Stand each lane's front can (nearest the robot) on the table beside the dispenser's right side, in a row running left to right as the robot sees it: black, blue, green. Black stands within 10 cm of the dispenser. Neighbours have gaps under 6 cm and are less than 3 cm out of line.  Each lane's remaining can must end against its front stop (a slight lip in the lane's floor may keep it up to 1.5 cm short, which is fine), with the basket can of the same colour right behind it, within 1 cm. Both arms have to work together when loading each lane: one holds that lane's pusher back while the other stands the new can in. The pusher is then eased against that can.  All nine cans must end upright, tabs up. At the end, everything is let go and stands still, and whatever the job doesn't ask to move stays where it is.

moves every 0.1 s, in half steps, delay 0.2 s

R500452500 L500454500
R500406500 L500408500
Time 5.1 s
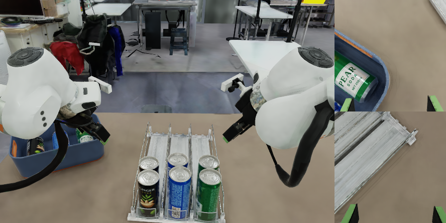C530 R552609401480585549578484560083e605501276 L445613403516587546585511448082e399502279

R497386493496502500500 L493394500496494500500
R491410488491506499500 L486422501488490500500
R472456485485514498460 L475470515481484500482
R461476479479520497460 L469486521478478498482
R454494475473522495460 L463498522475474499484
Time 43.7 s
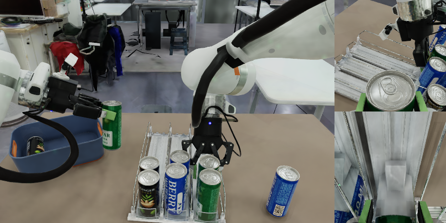C530 R526624369496588452600500491052e586509312 L466586392592537514522483404053e394502280

L512500488509506496490
R501502498497500501460 L509500489508506498490
R501502498497500501460 L509500489508506498490
R501502498500500500460 L512500488508506498490
R500502500500500500460 L509502489508506498490
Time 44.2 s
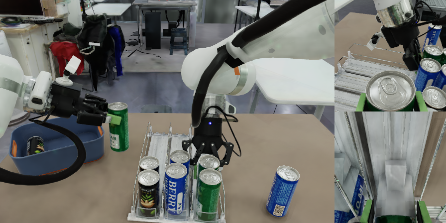C530 R526624369496587451600500491048e586509312 L470585388594532511514493401053e394502280

R500502500500500500460 L509500489509506496490
R500502500500500500460 L511502490509506496490
L510504492507504497490
L505504496
hold
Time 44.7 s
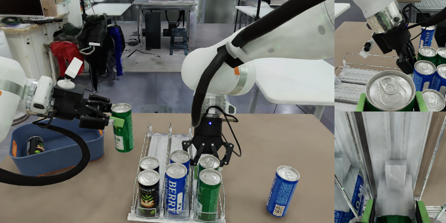C530 R526624369496587451600500491048e586509312 L472585386595529508509499400053e394502280

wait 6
R500506500
R500510500
R501510503
R500510507
R501510522
R504510535
R505510561
R508510577
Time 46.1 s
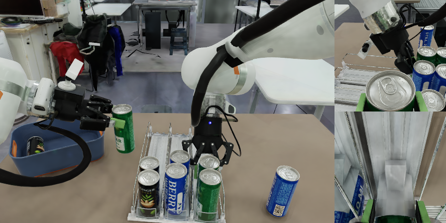C530 R527624370496587451600500491048e586510313 L472585386595529508509500400053e394502281

R506510557
R504510547 L529500499
R504512544 L558500500500496500490
R505512561 L581500502
R505512561 L577502504499496502490
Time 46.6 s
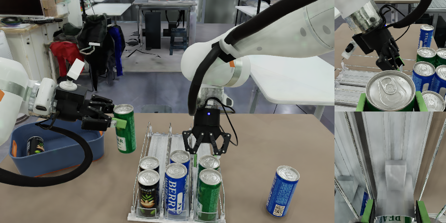C530 R528624383495587451600500491048e583515322 L478585385595529509509500400053e395502281

R504512559 L571500505500496500490
R506512557 L571502505
R506512557 L575502503500496500490
R505512554 L573502506500494500490
R506512552 L572500504
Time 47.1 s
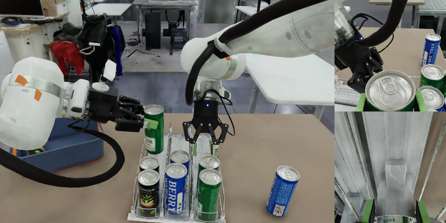C530 R529624396495587450600500491048e581521330 L497585385595529512512500401053e399502285

R505512554 L574502500500496500490
R505512554 L574502505
R505512554 L573502506500496500490
R506512560 L573506502
R508512565 L572510501502496501490
